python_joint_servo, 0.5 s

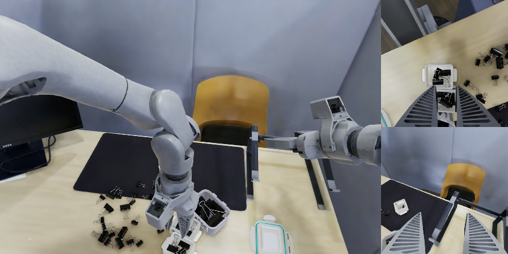R joints -49 -73 -14 -123 113 -64 -32, 595 -211 290, 70 32 -64, 42 -91 0, 88. L joints -40 18 139 -105 9 -38 -36, 404 62 96, 0 -1 -100, 40 92 -1, 39. Camera 20 12 800, 76 5 -65, 9 -100 3
right.servo_j([-0.849, -1.271, -0.241, -2.142, 1.964, -1.117, -0.560])
right.gripper.move(0.088)
left.servo_j([-0.704, 0.310, 2.428, -1.825, 0.155, -0.671, -0.636])
left.gripper.move(0.039)

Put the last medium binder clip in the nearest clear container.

right.gripper.move(0.090)
left.servo_j([-0.696, 0.414, 2.480, -1.727, 0.309, -0.809, -0.544])
left.gripper.move(0.040)
